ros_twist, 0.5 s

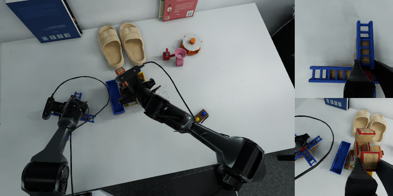R 390 21 222, 63 27 -73, 39 -92 -1, 31. L 378 325 54, 18 47 -86, 93 -37 0, 31. Camera 118 13 930, 29 -6 -96, -19 -98 0

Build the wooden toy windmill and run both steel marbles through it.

right_twist: {linear: {x: 0.000, y: 0.000, z: 0.000}, angular: {x: 0.00, y: 0.00, z: 0.00}}
right_gripper: {position: 0.018}
left_twist: {linear: {x: -0.002, y: 0.000, z: 0.064}, angular: {x: 0.01, y: 0.01, z: 0.00}}
left_gripper: {position: 0.017}
